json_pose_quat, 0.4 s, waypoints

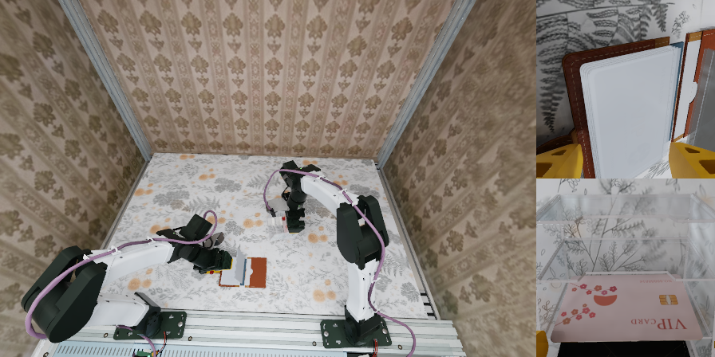R 350 -115 70, -1 13 -99, 99 15 1, 92. L 169 111 32, -3 -57 -82, -1 -82 57, 48. Camera -116 -40 837, 65 1 -76, 3 -100 1
{"right": {"position": [0.350, -0.115, 0.070], "rotation": [0.048, -0.649, -0.758, -0.048], "gripper": 0.092}, "left": {"position": [0.169, 0.111, 0.032], "rotation": [0.296, 0.955, -0.007, -0.011], "gripper": 0.048}}

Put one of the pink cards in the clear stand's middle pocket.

{"right": {"position": [0.352, -0.113, 0.083], "rotation": [0.058, -0.650, -0.757, -0.041], "gripper": 0.093}}
